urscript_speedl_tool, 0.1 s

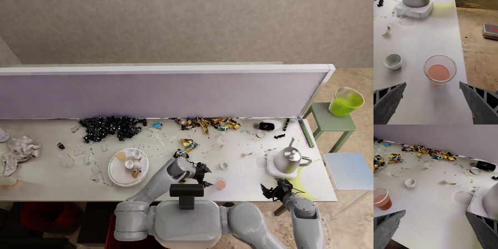R 406 1128 417, -27 59 76, 94 -2 34, 82. L 112 1220 474, 73 68 4, 8 -3 -100, 73. Camera 1333, -2 82 57, 100 2 0

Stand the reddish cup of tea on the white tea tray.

speedl(in_tool([0.000, 0.000, 0.000, 0.00, 0.00, 0.00]), a=5) # right
rq_move(2) # right
speedl(in_tool([0.029, 0.025, 0.027, -0.09, -0.05, 0.19]), a=5) # left
rq_move(27) # left
